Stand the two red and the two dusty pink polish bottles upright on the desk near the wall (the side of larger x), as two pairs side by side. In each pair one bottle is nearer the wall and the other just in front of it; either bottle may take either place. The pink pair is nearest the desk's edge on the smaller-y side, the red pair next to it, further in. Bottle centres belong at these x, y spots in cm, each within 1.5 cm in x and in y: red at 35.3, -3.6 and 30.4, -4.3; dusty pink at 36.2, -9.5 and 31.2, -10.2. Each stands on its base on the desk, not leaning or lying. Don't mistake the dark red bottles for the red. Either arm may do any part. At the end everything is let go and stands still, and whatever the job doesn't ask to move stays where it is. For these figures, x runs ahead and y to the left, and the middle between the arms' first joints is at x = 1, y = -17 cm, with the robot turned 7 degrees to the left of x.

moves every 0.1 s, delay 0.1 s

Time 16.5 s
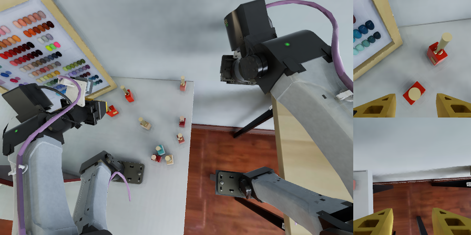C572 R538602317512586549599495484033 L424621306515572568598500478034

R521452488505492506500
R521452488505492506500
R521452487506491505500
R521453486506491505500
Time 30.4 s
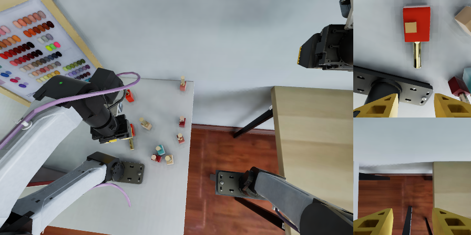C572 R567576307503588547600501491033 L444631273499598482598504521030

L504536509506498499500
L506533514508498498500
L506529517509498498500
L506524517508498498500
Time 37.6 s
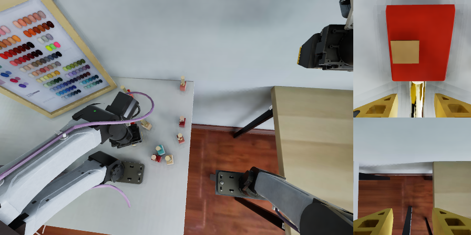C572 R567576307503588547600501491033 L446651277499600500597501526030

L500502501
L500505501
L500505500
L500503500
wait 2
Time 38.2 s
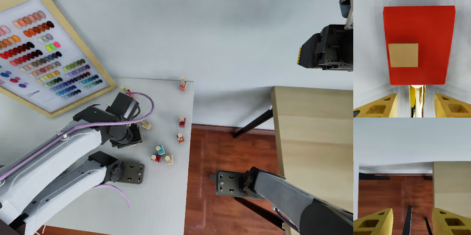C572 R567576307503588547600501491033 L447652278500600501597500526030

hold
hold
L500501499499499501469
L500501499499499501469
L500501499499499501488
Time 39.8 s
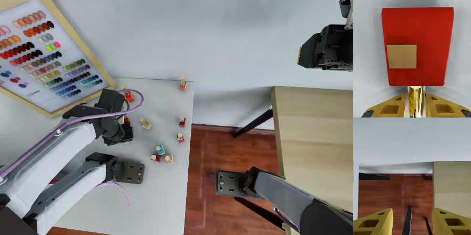C572 R567576307503588547600501491033 L439652280499600500599501515013

L492496511501531499490
L493496513501531499490
L494496514502531499490
L496496514501531499490
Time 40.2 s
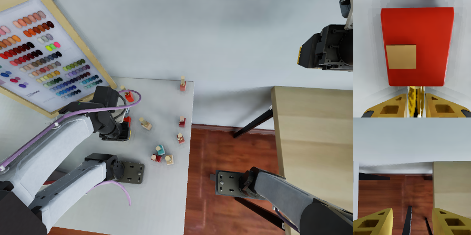C572 R567576307503588547600501491033 L436652283498600499599502488013

L496497513501531498490
L497497513501530498490
L497498513501530498490
L499498514500530498490
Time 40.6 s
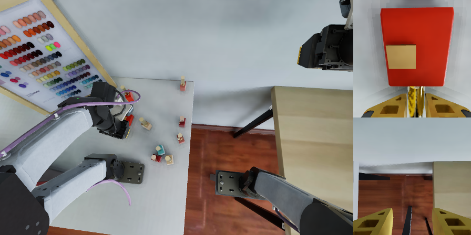C572 R567576307503588547600501491033 L435652286498600500593502462013

L499498514500530498490
L499498513500530498490
L499499512500530498490
L499499511500528498490
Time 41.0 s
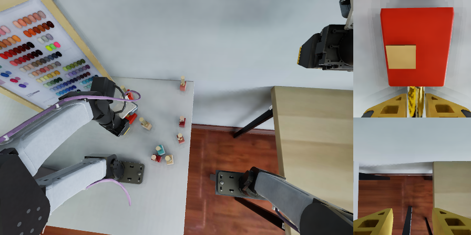C572 R567576307503588547600501491033 L434652291498600501579502439013

L500499511500526498490
L500499508500522499490
L500499507499520499490
L500500508499518499490
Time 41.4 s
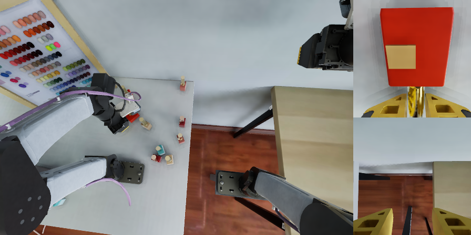C572 R567576307503588547600501491033 L434652293498600501566502425013

L500500508499517498490
L500500505499512498490
L500500502499508498490
L500500500499505498490
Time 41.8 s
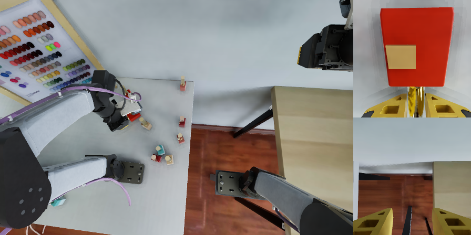C572 R567576307503588547600501491033 L434652296498600502555502417013

L500500499499503498490
L500500499499502499490
hold
L500499499499502499519
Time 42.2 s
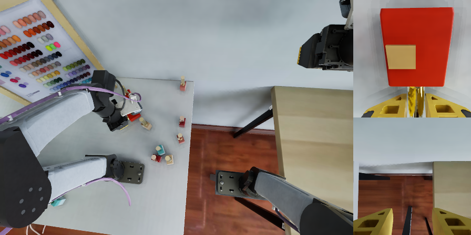C572 R567576307503588547600501491033 L434652296498600502554503416013

L500498499499501499519
L501488499499500499515
L502477500
L502465500500496499500
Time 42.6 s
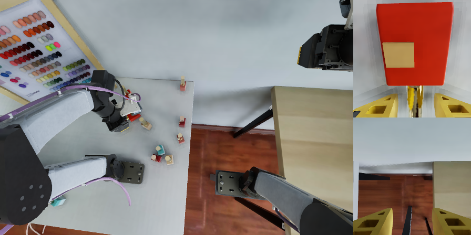C572 R567576307503588547600501491033 L434651296498600500553501415030

L502457499501492499500
L502462496501484499500
L502471493499477499500
L502483490498460498500
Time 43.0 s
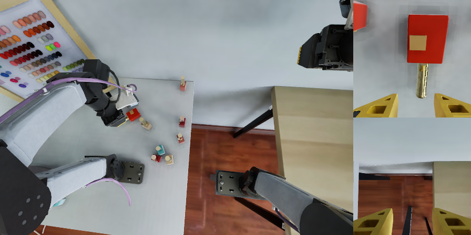C572 R567576307503588547600501491033 L434641298498600502560503420030

L502489492499445498500
L502491495500434499500
L502491498502428499500
L502491499502425500500
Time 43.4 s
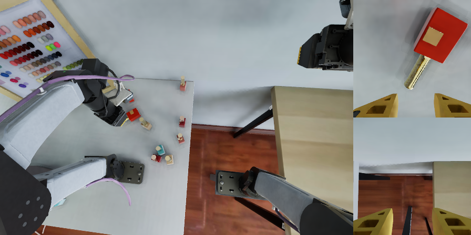C572 R567576307503588547600501491033 L434640296498600498592501462030

L502491500503423500500
L502491500503422500500
L502491501503422500500
L502491501503422500500
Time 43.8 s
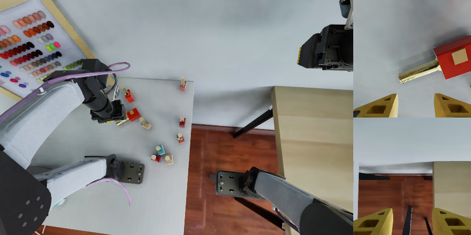C572 R567576307503588547600501491033 L434640295498600497595503531030

L502491501503422500500
L502491501503422501500
L501491501503422501500
L501491500503422501500
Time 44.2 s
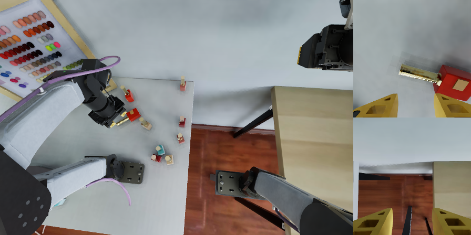C572 R567576307503588547600501491033 L434640295499600496550504586030

L502491500503423500500
L502492500503437495500
L502494500504452489500
L501495500505464485500
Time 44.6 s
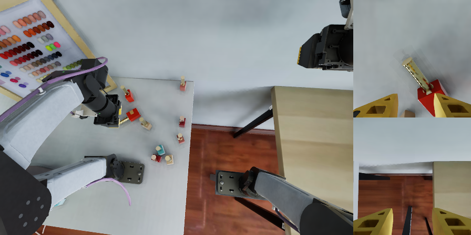C572 R567576307503588547600501491033 L433640295503600497489503599030

L503498499506471482500
L506501499508475482500
L508501501509478481500
L508500504512479482500
